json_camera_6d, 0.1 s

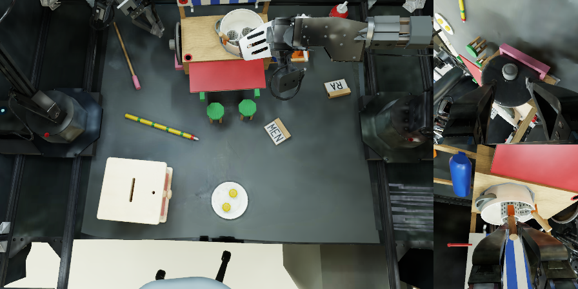R 93 -254 685, -22 -28 93, -92 38 -11, 10. L -155 -309 782, 53 66 52, -3 -61 79, 39. Camera 818, -1 -22 -97
{"right": {"position": [0.093, -0.254, 0.685], "rotation": [0.321, 0.883, 0.341, -0.921, 0.376, -0.105], "gripper": 0.010}, "left": {"position": [-0.155, -0.309, 0.782], "rotation": [-0.846, 0.436, 0.305, -0.026, -0.606, 0.795], "gripper": 0.039}}

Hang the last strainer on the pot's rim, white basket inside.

{"right": {"position": [0.096, -0.249, 0.702], "rotation": [0.342, 0.879, 0.333, -0.917, 0.389, -0.084], "gripper": 0.000}, "left": {"position": [-0.155, -0.309, 0.782], "rotation": [-0.847, 0.436, 0.305, -0.026, -0.607, 0.795], "gripper": 0.039}}
